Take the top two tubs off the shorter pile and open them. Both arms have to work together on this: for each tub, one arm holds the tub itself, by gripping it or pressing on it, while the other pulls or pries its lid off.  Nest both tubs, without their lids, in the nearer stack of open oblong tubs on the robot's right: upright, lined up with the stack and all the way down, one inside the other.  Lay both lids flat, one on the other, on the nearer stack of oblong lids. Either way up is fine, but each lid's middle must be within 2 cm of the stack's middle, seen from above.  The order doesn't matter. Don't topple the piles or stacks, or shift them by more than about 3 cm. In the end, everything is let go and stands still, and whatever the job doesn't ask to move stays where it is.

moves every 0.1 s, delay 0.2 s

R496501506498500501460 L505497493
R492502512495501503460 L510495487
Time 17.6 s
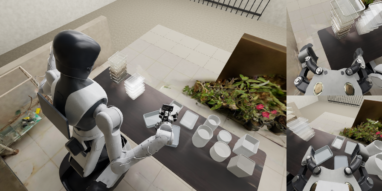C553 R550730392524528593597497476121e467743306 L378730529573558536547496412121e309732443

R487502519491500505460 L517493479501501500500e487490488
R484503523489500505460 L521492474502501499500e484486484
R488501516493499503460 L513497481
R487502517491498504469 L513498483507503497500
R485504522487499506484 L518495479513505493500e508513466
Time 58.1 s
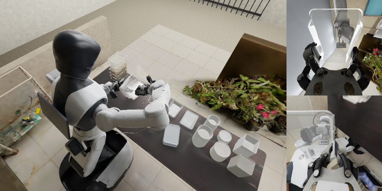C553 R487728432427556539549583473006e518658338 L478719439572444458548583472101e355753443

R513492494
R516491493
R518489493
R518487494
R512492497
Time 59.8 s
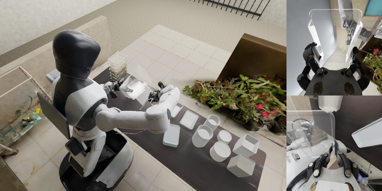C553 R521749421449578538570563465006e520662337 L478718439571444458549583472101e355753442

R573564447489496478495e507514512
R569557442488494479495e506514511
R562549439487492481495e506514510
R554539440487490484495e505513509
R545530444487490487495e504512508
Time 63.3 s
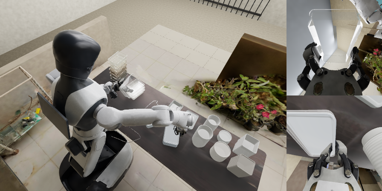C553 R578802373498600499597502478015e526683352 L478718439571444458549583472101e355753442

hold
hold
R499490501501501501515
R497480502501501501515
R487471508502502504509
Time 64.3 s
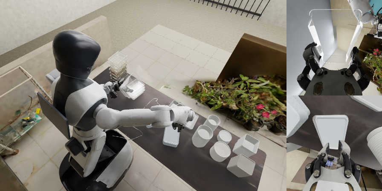C553 R565785381483598505595517474028e524672346 L478718439571444458549583472101e355753442

R461468525505503511500
R461468525505503511500
R461468525505503512500
R461468525505503512500
R461468525505503511500
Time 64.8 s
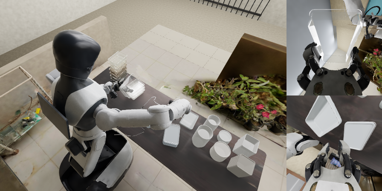C553 R545768394463592515587540471028e522664341 L478718439571444458549583472101e355753442

R460468525505503511500
R460467525505502512500
R460467525504502512500
R461468525504503511500
R460468525505502511500
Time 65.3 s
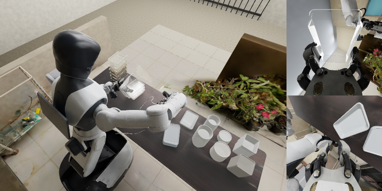C553 R525752408446580525574560470028e519660337 L478718439571444458549583472101e355753442

R460467525505502512500
R460468524505503512500
R460468524505503512500
R460468524505502512500
R466473520503501509500
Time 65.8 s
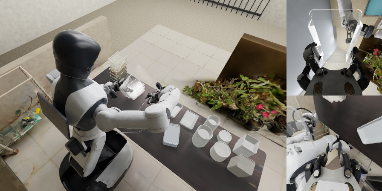C553 R504735421432564535557577471028e518658336 L478718439571444458549583472101e355753442

R473479516502501506500
R479490512502501503500
R484499508
R487502505
R491502503
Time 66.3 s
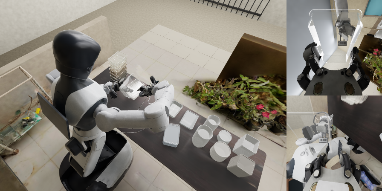C553 R492727430427555540549583474028e518657337 L478718439571444458549583472101e355753442

R493503502
R493504502
R493505502
R494505501
R494504501
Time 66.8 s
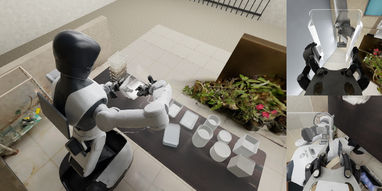C553 R488728431427555540549583474028e518656339 L478718439571444458549583472101e355753442

R495503501
R496502501499499500472
R497502501499499500472
R498501500500500500485
R500502499500500499495
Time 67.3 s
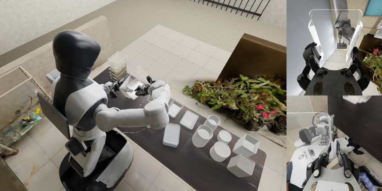C553 R486729432426555539549583474006e518656340 L478719439572444458548583472101e355753442

R500502499500500499495
R501502499
R501502499
R500502499
R500502499
R501502499
R501502499 L500499500500500500521
R501502499 L500499500500500500521
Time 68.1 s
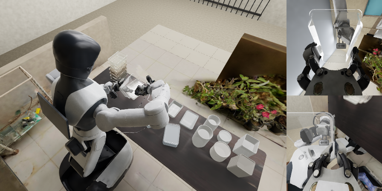C553 R486729432427556539549583474006e518656340 L478719439572444458548583472101e355753442

R500502499 L500500500500500500517
L500503501
L500503501
L500503501
L501502500
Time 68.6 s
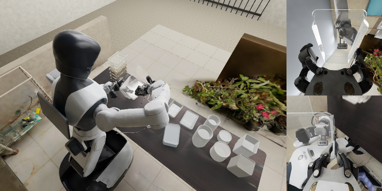C553 R487730432427556539550583474006e518656340 L477718439571444458549583472120e355753442

hold
hold
R506495497 L494505503
R511491494 L488510507
R517488493 L483515510
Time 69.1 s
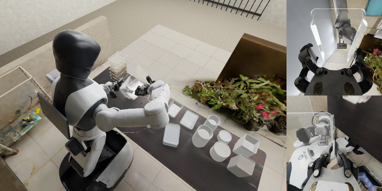C553 R487729431427556539549583474006e518656339 L477719439571444458549583472120e353753443

R517488493 L482515510
R515489494 L485514509
R511492496 L489510507
R510493497 L491508505
R509494496 L492507505
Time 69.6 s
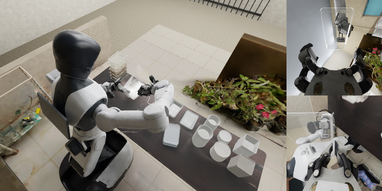C553 R493724428427556539549583474006e517656335 L469725443571444458549583472120e348752443

R508494497 L493506504
R507496498 L494505503
R506496498 L495504503
R505497498 L496504503
R505497498 L496503503
